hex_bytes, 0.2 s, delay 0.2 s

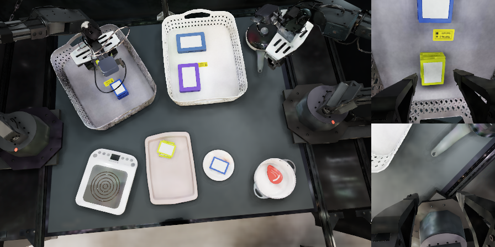R 271 691 396, 0 100 -1, 72 0 69, 52. L -292 778 444, -4 100 -2, -81 -4 -59, 52. Camera 833, -1 96 28, 100 1 0

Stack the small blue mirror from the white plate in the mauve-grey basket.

800800800800800800067ACA79575181C82275203C
